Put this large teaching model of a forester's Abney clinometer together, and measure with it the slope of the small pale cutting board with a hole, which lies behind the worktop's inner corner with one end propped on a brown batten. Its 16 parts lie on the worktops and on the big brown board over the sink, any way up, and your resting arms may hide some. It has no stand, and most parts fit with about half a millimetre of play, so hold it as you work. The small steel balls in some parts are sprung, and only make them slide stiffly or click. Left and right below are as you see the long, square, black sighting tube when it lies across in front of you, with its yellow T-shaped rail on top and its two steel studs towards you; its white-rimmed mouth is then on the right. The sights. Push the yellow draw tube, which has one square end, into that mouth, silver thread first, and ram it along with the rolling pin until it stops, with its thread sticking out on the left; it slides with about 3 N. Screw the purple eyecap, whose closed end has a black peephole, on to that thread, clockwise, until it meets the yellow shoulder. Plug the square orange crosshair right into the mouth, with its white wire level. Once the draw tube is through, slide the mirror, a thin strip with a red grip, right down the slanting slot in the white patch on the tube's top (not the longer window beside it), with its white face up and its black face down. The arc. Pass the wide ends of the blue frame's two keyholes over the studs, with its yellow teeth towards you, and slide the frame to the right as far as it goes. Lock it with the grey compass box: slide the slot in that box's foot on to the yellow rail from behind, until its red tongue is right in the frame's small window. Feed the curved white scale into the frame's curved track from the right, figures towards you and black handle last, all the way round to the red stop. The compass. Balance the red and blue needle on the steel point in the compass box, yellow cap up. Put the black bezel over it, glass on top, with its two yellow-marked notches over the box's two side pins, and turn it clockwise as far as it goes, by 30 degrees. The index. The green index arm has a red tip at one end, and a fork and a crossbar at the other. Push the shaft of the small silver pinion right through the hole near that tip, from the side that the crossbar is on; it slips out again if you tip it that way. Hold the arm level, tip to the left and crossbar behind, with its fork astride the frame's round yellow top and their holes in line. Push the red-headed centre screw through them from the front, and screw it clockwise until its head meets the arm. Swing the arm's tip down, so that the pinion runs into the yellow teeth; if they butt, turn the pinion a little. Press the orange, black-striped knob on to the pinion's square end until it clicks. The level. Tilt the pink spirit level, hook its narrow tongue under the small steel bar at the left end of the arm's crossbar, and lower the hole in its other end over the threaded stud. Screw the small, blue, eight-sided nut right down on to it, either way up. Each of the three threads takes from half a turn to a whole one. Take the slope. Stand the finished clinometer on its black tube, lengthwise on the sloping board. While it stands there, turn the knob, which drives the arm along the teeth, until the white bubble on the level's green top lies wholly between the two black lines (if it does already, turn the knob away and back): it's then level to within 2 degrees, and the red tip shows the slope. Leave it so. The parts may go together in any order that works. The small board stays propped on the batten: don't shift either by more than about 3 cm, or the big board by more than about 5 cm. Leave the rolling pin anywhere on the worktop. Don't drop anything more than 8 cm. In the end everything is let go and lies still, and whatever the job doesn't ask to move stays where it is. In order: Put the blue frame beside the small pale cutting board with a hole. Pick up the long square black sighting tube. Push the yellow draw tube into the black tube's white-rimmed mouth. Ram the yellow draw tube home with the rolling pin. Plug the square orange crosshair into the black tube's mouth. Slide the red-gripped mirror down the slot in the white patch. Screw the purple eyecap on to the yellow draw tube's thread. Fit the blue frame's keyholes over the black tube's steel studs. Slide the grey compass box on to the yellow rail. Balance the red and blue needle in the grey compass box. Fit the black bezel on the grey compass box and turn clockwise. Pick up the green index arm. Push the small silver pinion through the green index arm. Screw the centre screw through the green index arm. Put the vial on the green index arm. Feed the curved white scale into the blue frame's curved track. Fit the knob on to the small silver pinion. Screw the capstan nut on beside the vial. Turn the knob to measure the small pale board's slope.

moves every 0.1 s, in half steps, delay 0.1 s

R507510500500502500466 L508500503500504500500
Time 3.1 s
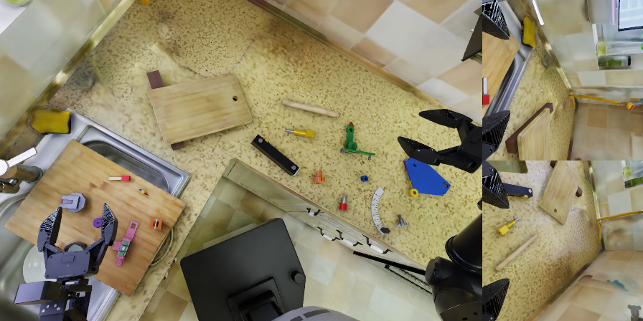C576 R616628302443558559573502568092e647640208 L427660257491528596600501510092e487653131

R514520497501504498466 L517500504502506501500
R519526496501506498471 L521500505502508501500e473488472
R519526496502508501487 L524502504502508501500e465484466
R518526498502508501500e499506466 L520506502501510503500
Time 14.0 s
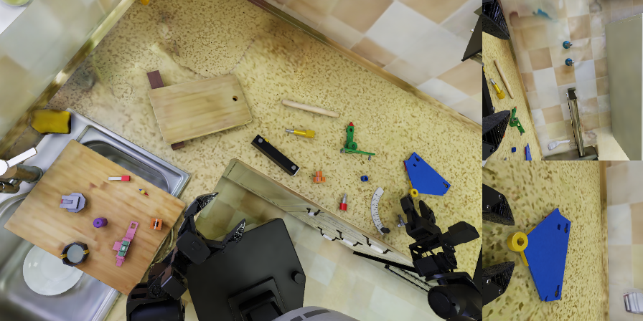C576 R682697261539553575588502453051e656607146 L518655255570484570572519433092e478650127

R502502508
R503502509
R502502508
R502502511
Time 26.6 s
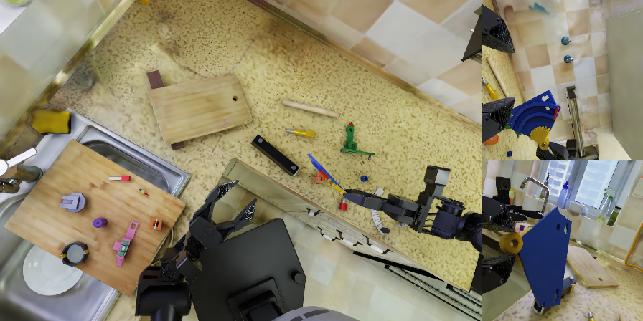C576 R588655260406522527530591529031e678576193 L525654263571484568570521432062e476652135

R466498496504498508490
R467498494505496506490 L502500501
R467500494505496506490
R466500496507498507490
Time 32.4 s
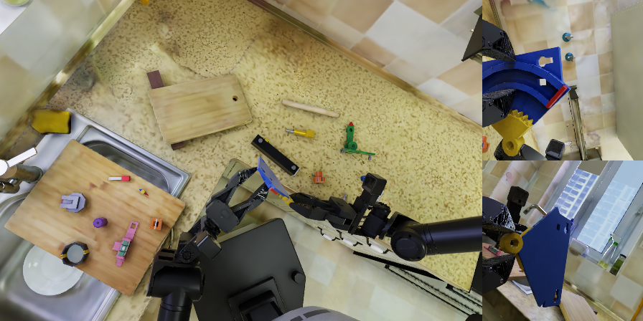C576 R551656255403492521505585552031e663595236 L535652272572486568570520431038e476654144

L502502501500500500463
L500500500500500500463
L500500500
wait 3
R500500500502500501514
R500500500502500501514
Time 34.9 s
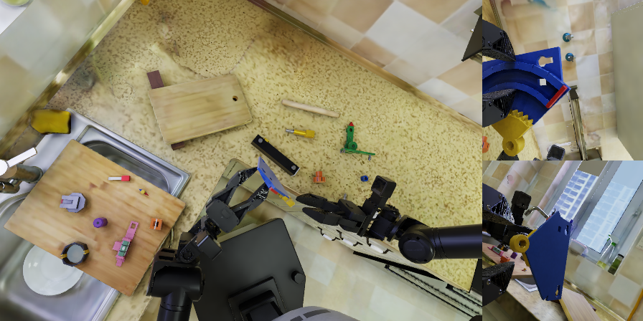C576 R559657253403492521504585552052e667593231 L535652273572486568570520431038e476654144

R509502497
R509502497
R509502497
R507502497
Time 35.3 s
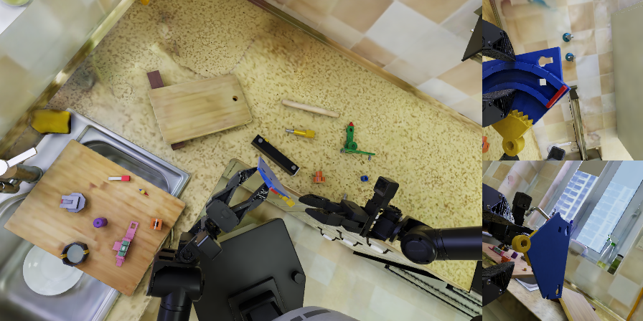C576 R561657253403492521504585552052e667593230 L535652273572486568570520431038e476654144

R506500499
R507500497
R508500498
R508500498
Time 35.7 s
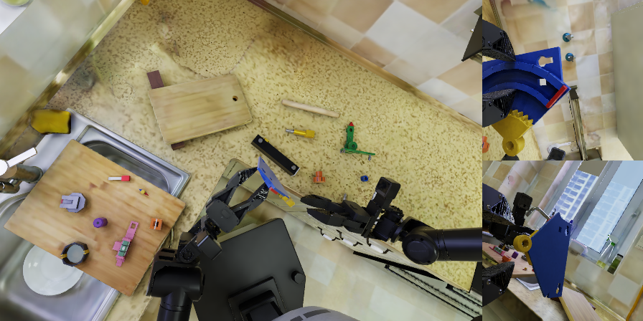C576 R562657253403492521504585552052e668592229 L535652273572486568570520431038e476654144

R508500498
R508502498
R508502496
R508502496
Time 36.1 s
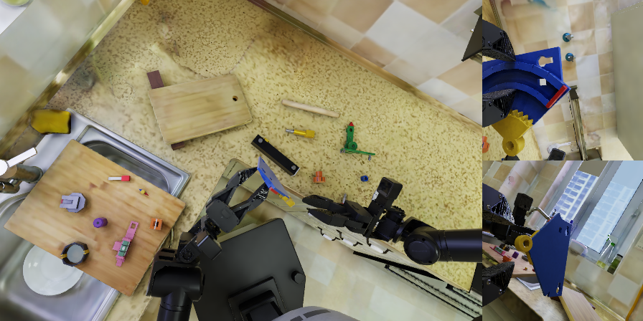C576 R563657253403492521504585552052e669592228 L535652273572486568570520431038e476654144

R509500497
R507500497
hold
hold
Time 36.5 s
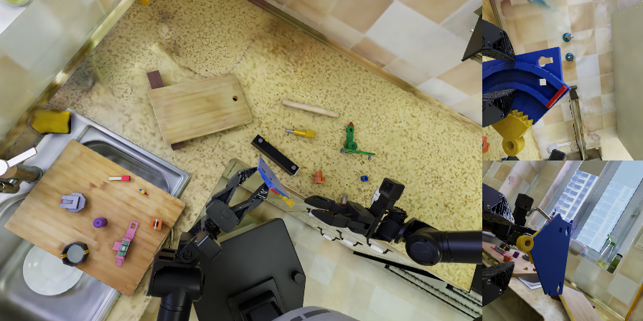C576 R565657252403492521504585552052e669591226 L535652273572486568570520431038e476654144

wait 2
R498504506501500496510 L503500499508502510490
R496510512500498493510 L507500500515502517490
R494510523498498492507 L510502500519502525490
R493510527500500490500 L511504498522504528490
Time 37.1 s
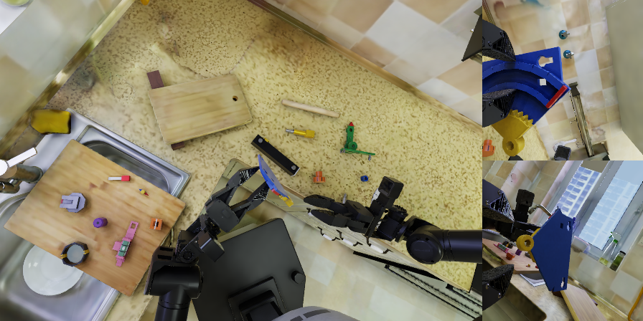C576 R564659254402496520507586551060e670591225 L536651272574488566566534433038e474653146

R495508528501500488500 L510502500524504529490
R493510527501498488500 L509504501524504529490
R494508530501498488500 L508504498524504529490
R493510527501498488500 L506504499524504529490
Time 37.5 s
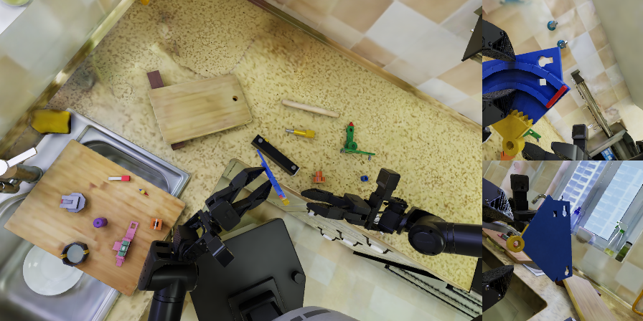C576 R563662258402504519513586550060e671590224 L538651272578491562556556438038e472653149

R493510527501500488500 L504506501525506527490
R493510527501500488500 L504504501525506527490
R493508527501498488500 L503508502524506529490
R493508527501498488500 L503504499525506527490
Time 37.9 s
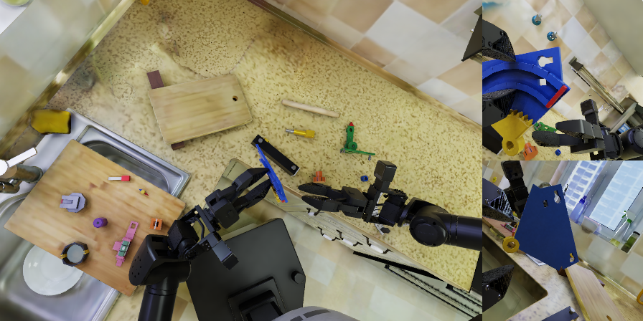C576 R562665262402513518520584550060e671589223 L539652272581497558540576449038e468652154

R493508527501500488500 L500506500525508527490
R495508525502500487500 L500506500525508527490
R493508524502498487500 L497506501525508527490
R492506526502498487500 L497506501525508524490
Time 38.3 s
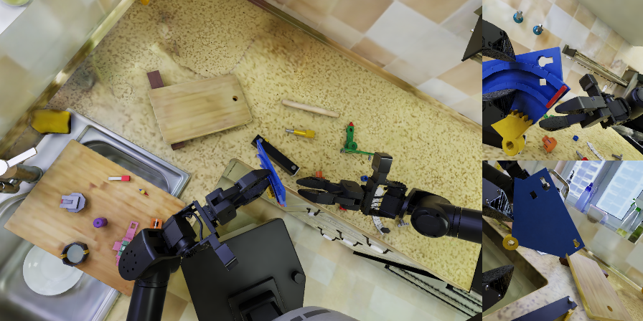C576 R561668267404523517528582550060e671588224 L539653271585504552518592465038e464649159

R492506526502498487500 L494506501525510524490
R493506524502498487500 L494506501525510527490
R493506524502498487500 L492506502525510527490
R493506524503498485500 L493506500525512527490
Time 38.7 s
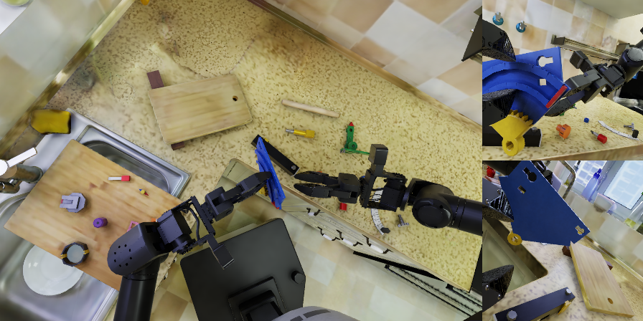C576 R560670271407533515536578550060e671588225 L539655270588511547498598481038e460647164

R493504524503498485500 L491504503523512526490
R491502523503498485500 L489504502523512526490
R492502522503498485500 L489506502523512526490
R492500522503498485500 L489508502523514526490
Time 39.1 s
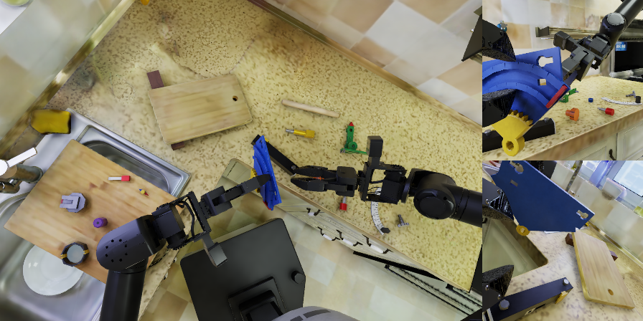C576 R559672275411542515543574552060e670587226 L537656270588520542480598497038e457643169

R492500519503498485500 L489506502523516526490
R492498519506498485500 L488508504522514528490
R494496515506496485500 L487512505520514528490
R494496515504496483500 L489510502520516528490
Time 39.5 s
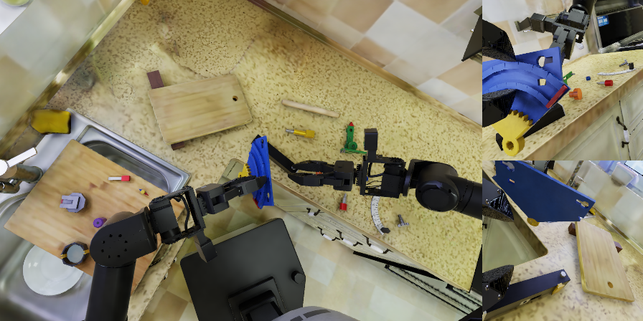C576 R559673278416552515551567554060e669586228 L534658270588531537461591515038e453639175

R494494515505498482500 L487512505520518528490
R494492513507496483500 L485512507520518528490
R497492508507496486500 L485514511517518529490
R499492509509496484500 L485516511517518529490
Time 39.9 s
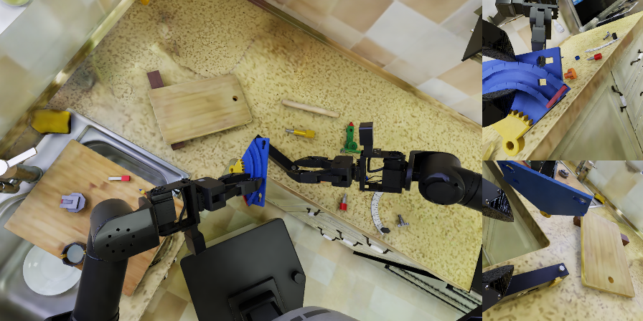C576 R559673280423562515558558557060e668585230 L531662271584544531447578533038e450634181

R501492503507496483500 L484516516516516530490
R501490503507496486500 L485516514514516529490
R499492502506498492500 L492508512509512518490
R501496503507498490500 L493508510507512517490e485464526
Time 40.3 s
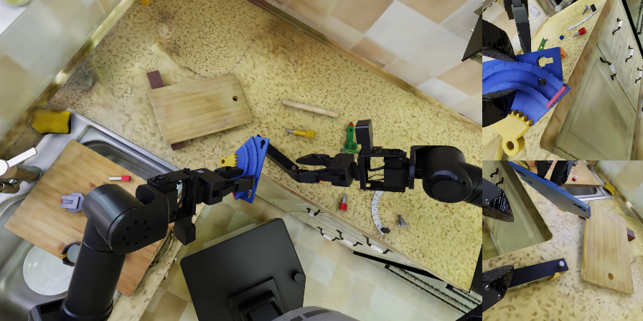C576 R560672281430570517563548561060e668584231 L527665274576559527437561547038e448627188

R504500501507496486500 L488516514509514523490e485458529
R500498500505496489500 L484516513508510520490
R501502503507496490500 L485514511508510520490
R505510503508496488500 L483518510507514525490
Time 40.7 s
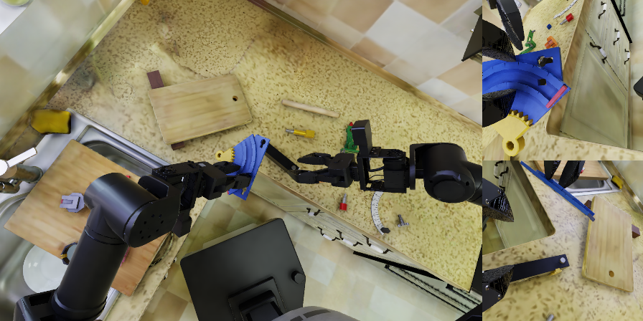C576 R561673281436574518565541564060e667583232 L525668276570567524433551554038e447621193

R504508501507496490500 L488512511508512520490
R504510501507494490500 L493512510506512519490e496464527
R506514502509494487500 L486520510506512523490e497458529
R503514502508496488500 L482516512504512522490
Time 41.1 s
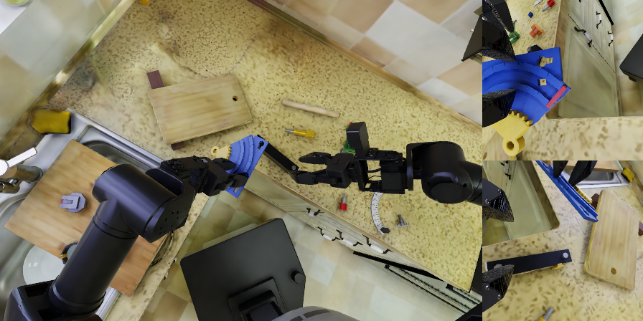C576 R563675282441578521567532567060e666583233 L522671277561576522432537562038e446616197

R503514499507496490500 L482520509502512521490
R506518499508494488500 L485522507502512521490
R506520499508494488500 L485524507504512522490
R506522499508494488500 L485524507504512522490
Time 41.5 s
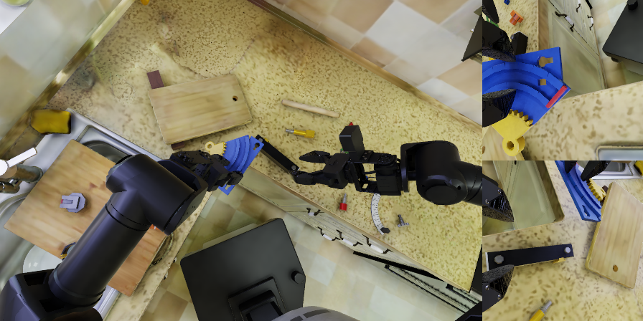C576 R564678283447581524567522571060e665582236 L518675279550584519432525569038e447609203

R506522499508494488500 L485524507501512523490e511466527
R506520499508494488500 L485524507501512523490e512464528
R502514497506496492500 L488516506503508514490
R502514497505496493500 L489518505501506513490
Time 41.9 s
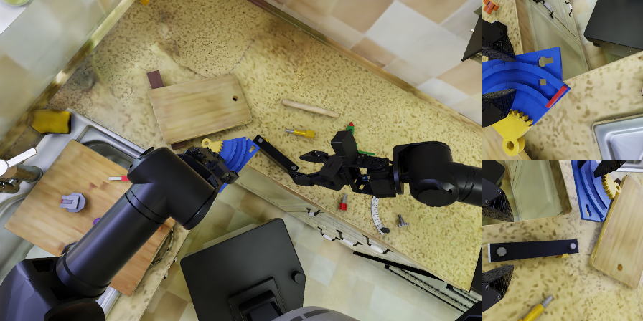C576 R565682284453584527565513575060e663582238 L515679280539591517435514574038e450604207

R503518499506496492500 L485522507502508518490
R504520501507496490500 L485524507502510521490
R503514499506496492500 L491520503501508516490
R503512499505496493500 L492522504500506510490e510480514
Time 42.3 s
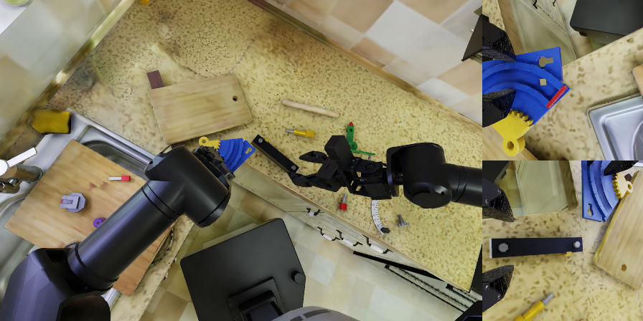C576 R566685284457585530564506577060e661582241 L512683281529594516437506578038e452602210

R501510498503496495500 L492526504500506510490e510482514
R502510497503498495500 L488528506502506511490
R503510499503498495500 L492526504502504508490
R499508497 L498516503
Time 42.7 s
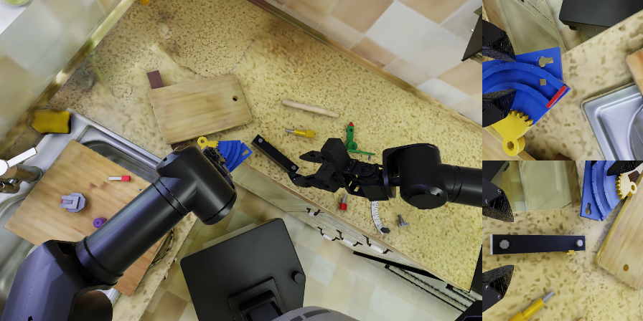C576 R567686285460586532563501578060e660582242 L510688281523596516440501580038e454600212

R499504497 L501514503
L501518503500502500490
L502520501
L502520501
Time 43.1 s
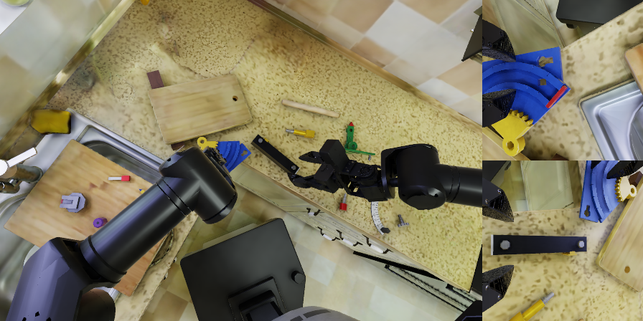C576 R567687284460586532562500578060e659582242 L509691282522596515441501581038e455601212

L502518501
L502516501
L502514501501500503490e505498503
L503512502
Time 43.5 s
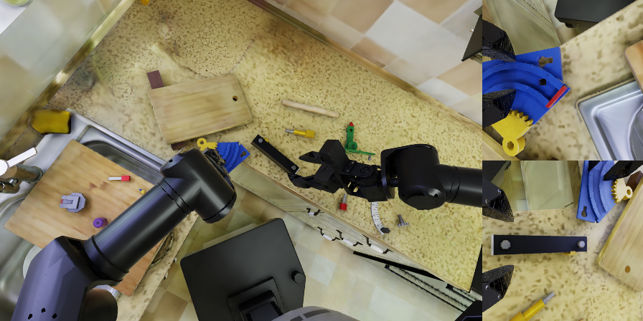C576 R567687284460586532562500578060e659582242 L509694282522596515441500581038e455602212

L503508502
L501506503
L501508503
L501510503
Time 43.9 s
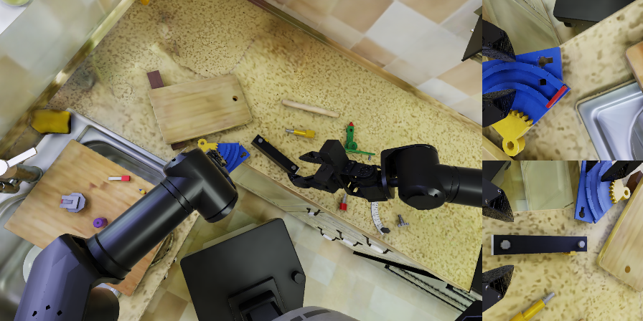C576 R567687284460586532562500578060e659582242 L509695281521597515441500581038e456601213

L501512503
L502510501
L502510501
L502510501
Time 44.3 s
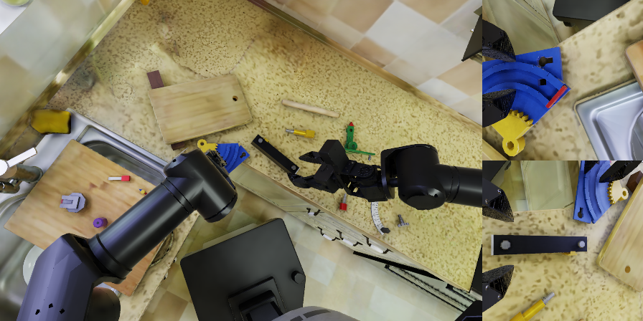C576 R567687284460586532562500578060e659582242 L509696281521597515441500581038e456602213

L502510501
L503508502
L502508504
L502510504
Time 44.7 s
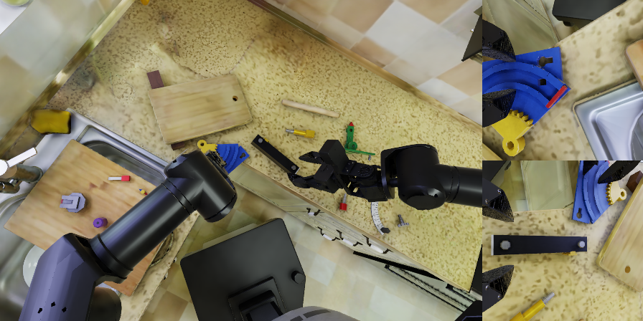C576 R567687284460586532562500578060e659582242 L509698282521597515441500581038e456603213

L502510501
L502506501
hold
hold
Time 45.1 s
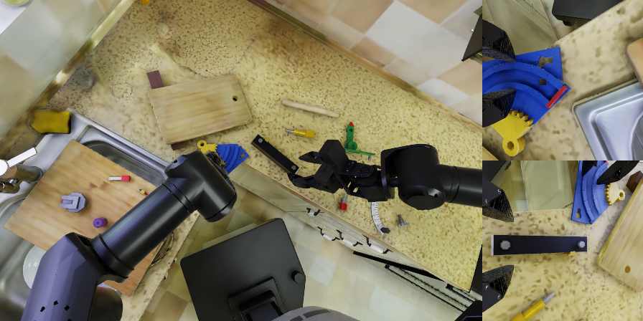C576 R567687284460586532562500578060e659582242 L509699282521597515441500581038e457603213

hold
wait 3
L500500500500500500518
L500500500500500500518
L500500500500500500516
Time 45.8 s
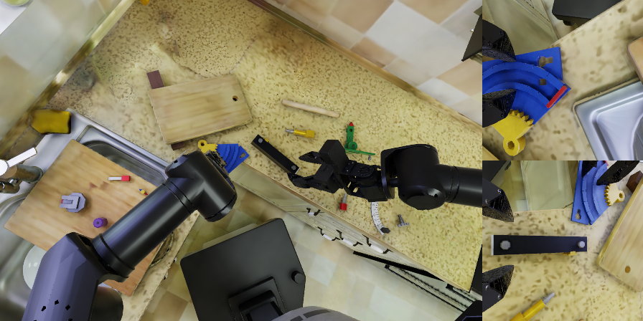C576 R567687284460586532562500578060e659582242 L509699282521597516441500581043e457603213

L500500500500500500507
hold
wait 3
L499490497
L496478495
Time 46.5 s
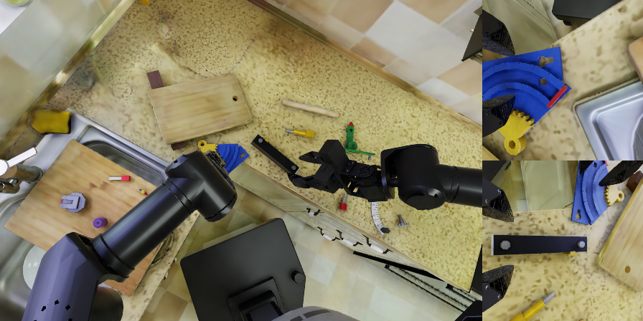C576 R567687284460586532562500578060e659582242 L510699282521597516441500581054e457603213

L492460497500500500509
L488450499500500500509
L491444499501500498507
L491444496
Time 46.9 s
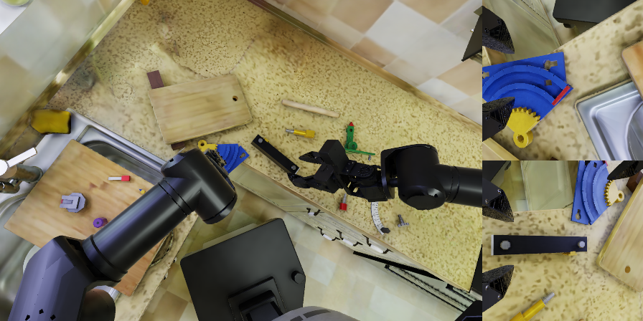C576 R567687284460586532562500578060e659582242 L509691281521597515441500581061e455600213

L491454499
L494464501
L496482499
L496492499e497486501
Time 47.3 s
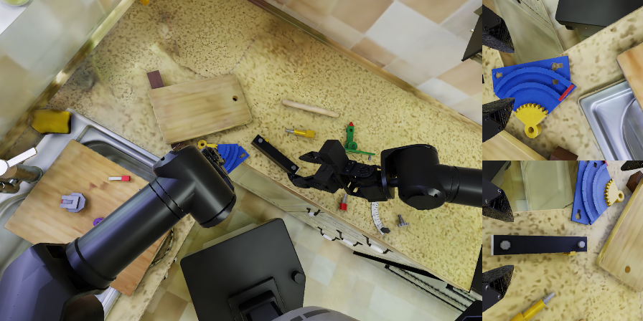C576 R567687284460586532562500578060e659582242 L508684280522596515441500581062e452596212

L496498499e499490502
L493500503
L494502501
hold
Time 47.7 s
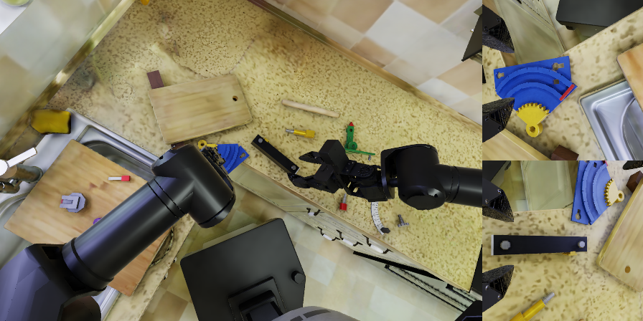C576 R567687284460586532562500578060e659582243 L508683280522596516441500581062e452595212

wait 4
R497512505501500498493
R494520505501500498493
R497524505498500499494
R498522506
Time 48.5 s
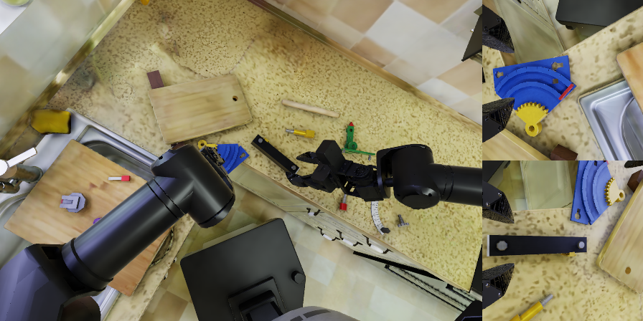C576 R566689285460586532562499578055e658582244 L508683280522596516441500581062e452595212

R498518506
R498518503
R498518503
R498516503
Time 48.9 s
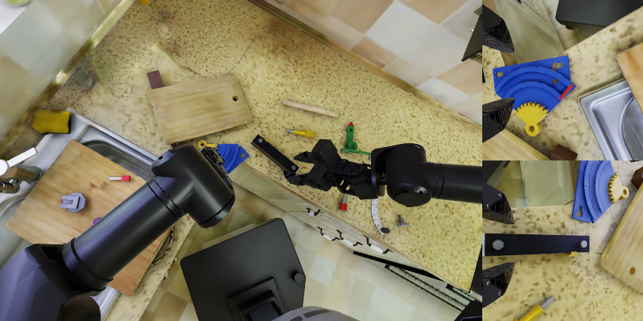C576 R565693286461586532562500578054e655583247 L508683280522596516441500581062e452595212

R498514503
R498512503
R498510503
R498510503
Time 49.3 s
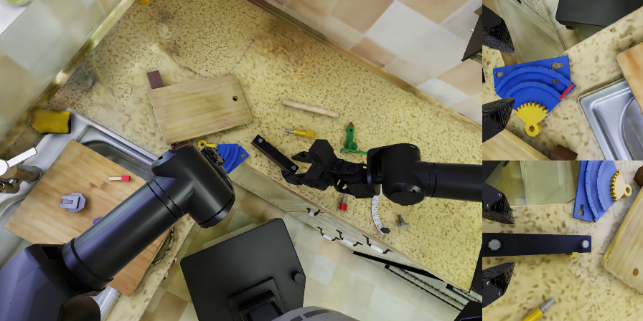C576 R565695287461586532562500578054e654584248 L508683280522596516441500581062e452595212

R499506502
R501506503
R501506503
R499508502
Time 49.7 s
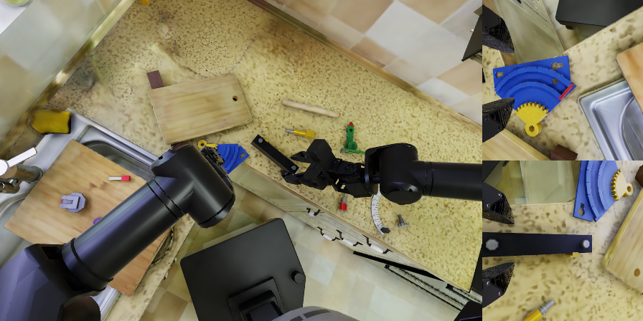C576 R564696287461586532562500578054e653584249 L508683280522596516441500581062e452595212

R499508502
R498508503
R498508503
R499508502
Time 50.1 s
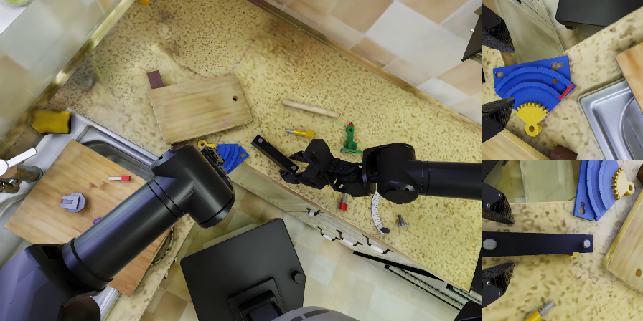C576 R564698288461586532562500578054e652584250 L508683280522596516441500581062e452595212

R499506502
R498506503
R498506503
R498506503
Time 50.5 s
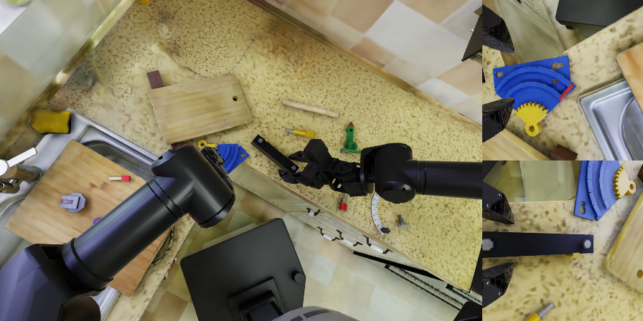C576 R563699288461586532562500578054e651585251 L508683280522596516441500581062e452595212

R499504502498500499460
R500502500498500499460
R500500500500500500460
R499498502500500500468
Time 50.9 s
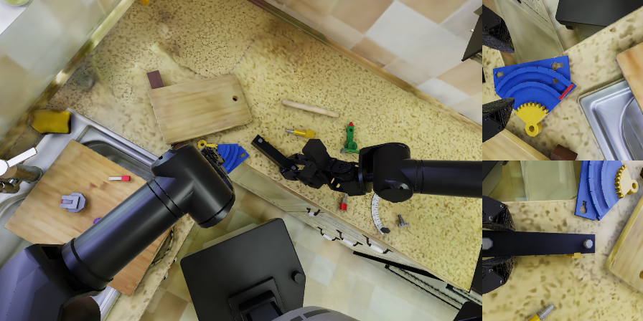C576 R563700288461587531562500578032e650585251 L508683280522596516441500581062e452595212

R499498502500500500468
R499500502500500500468
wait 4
R500488500 L501498496498494496496
R500476500 L500498493494490491500
R499466502 L498498492494488488500
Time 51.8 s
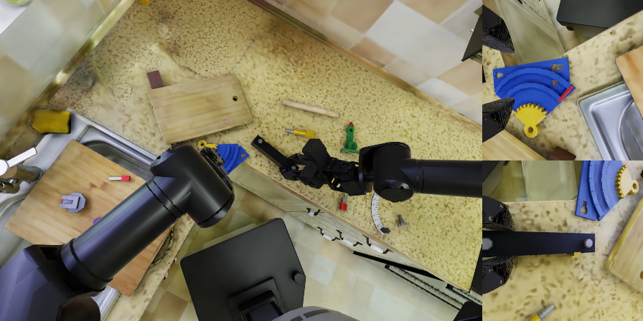C576 R563699287462587530562500579032e650585251 L508683279523596515439502580061e452595212

R497462508 L499498494494488488500
R496462509 L500498493494488488500
R497464508 L500496493494486488500
R495464507 L499498494494486488500e487498491
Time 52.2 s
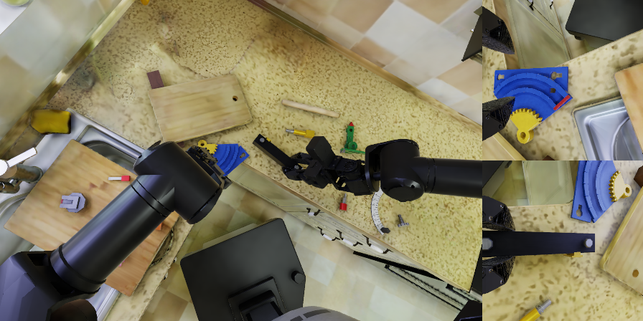C576 R564694287462587530562500579032e652582249 L508683278529595512434511574059e450597210

R495468507 L499498497495490489500e490492493
R495466507 L494498498496490492500
R498464506 L497498493494488491500
R497462508 L500498493494488488500
